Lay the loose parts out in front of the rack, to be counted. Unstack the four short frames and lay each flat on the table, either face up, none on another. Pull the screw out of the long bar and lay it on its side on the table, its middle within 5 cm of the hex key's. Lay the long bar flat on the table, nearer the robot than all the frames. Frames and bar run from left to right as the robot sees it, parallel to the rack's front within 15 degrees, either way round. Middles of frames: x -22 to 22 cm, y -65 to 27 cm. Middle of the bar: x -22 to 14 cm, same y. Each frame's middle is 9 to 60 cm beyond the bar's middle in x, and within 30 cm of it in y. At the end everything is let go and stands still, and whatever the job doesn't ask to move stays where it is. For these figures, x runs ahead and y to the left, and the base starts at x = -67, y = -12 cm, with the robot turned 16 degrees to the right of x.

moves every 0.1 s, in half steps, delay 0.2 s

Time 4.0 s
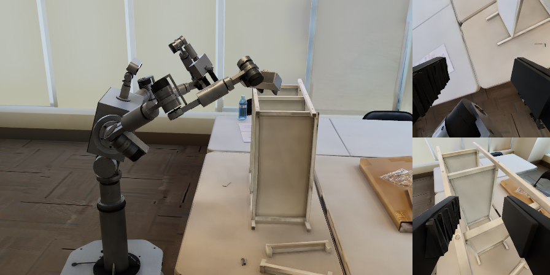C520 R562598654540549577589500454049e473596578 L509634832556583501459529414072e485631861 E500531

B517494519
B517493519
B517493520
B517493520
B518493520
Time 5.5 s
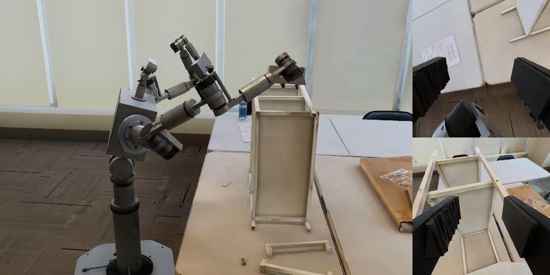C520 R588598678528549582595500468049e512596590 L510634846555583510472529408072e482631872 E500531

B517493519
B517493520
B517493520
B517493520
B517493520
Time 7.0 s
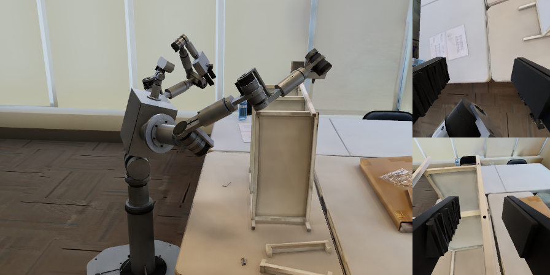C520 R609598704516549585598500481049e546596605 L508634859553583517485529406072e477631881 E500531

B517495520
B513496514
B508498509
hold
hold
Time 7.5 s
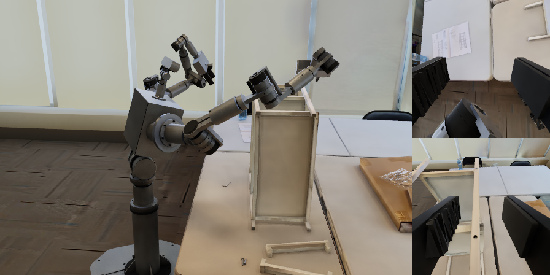C520 R615598713512549586599500486049e556596611 L507634864553583520490529405072e475631883 E500531

hold
hold
hold
R495522509499498502492
R488544515499498502492
R486562514500498500493
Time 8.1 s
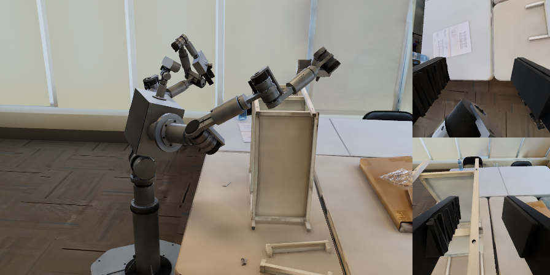C520 R615600715511550586599501487043e557597611 L507634864552583520490529405072e474631884 E500531

R487572512500498500495
R493558506e512534479
R498542499e511530487
R500522500499500502463
R500506500499500502463
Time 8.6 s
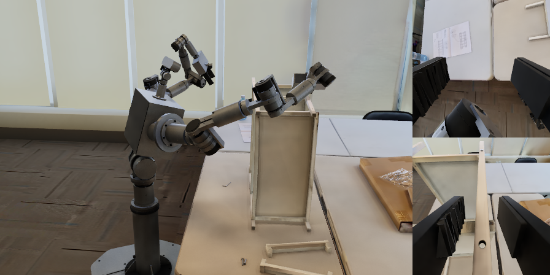C520 R612614718510549586599500488038e559602606 L507634864552583520490529405072e474631884 E500531

R500498500500500500486
R500500500500500500485
R500500500500500500485
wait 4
R496478500
R491458501
R469438503
R449422504
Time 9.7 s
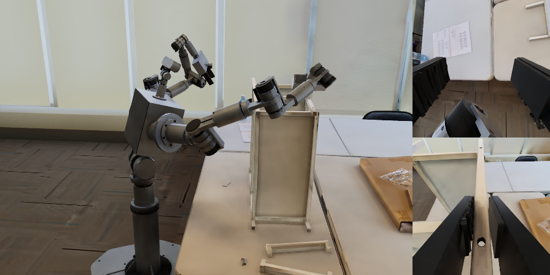C520 R612614717510551586599501488016e559602606 L507634864552583520490529405072e474631884 E500531

R447430504
R451446505
R473474503
R493492502
hold
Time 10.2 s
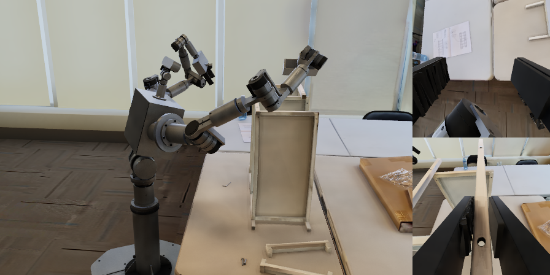C520 R600598718510551586599501488016e555597606 L507634864552583520490529405072e474631884 E500531

hold
B496500498
B491499495
B487499494
B483499493
B482498492
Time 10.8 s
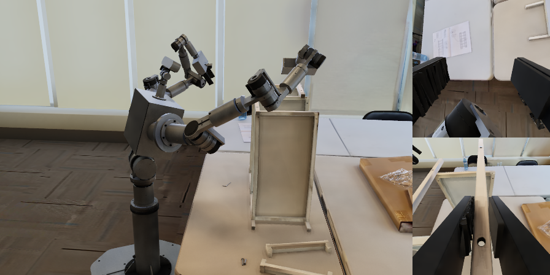C520 R599598717510551586599501488016e553596605 L506634863553583520490529405072e474631883 E500531

B482498492
B481498492
B481499493
B481499493
B481499493
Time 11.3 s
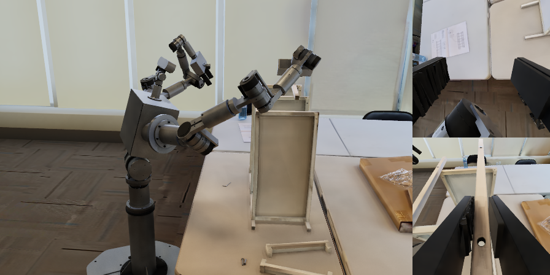C520 R594598711512551585599501486016e547596601 L504634859553583519488529405072e472631880 E500531

B482498492
B482498492
B482498492
B481499492
B481499492
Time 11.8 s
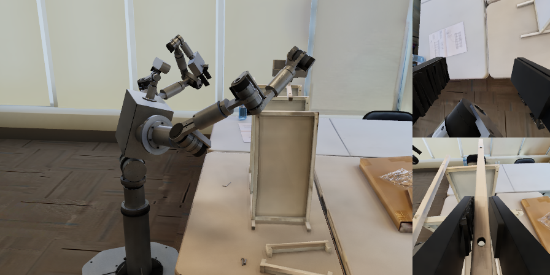C520 R588598705513551585599501484016e538596595 L501634854553583518486529405072e469631876 E500531

B481499493
B481498493
B482498493
B482498493
B482498492
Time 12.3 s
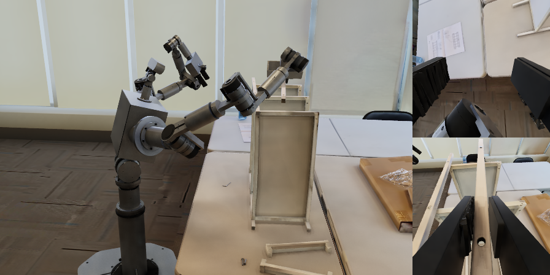C520 R582598700515551585598501483016e531596591 L498634851554583517485529406072e467631872 E500531

B481499492
B481499492
B481499492
B481498492
B482498492
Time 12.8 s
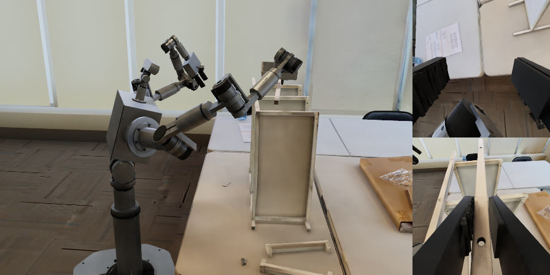C520 R577598694516551585598501481016e523596586 L495634846554583516483529406072e464631869 E500531

B482498492
B482498493
B482499493
B481499493
B481499492
